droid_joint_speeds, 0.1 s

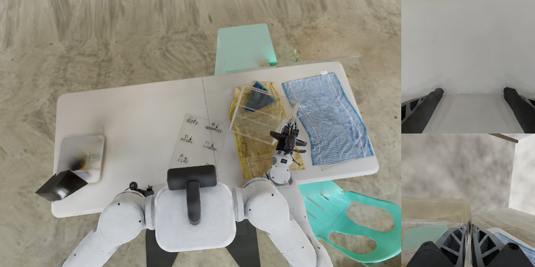R joints -148 -58 110 -130 32 -15 -33, 336 -437 307, 90 -43 3, -43 -90 2, 3. L joints 157 -44 -84 -127 -53 14 35, 140 276 12, 46 6 -88, 12 -99 -1, 82. Camera -31 -19 1291, 32 -2 -95, -9 -100 -1

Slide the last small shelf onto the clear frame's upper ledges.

[0.00, 0.00, 0.00, 0.00, 0.00, 0.00, 0.00, 1.00, 0.04, -0.01, 0.00, 0.00, 0.02, -0.04, 0.00, 0.00]
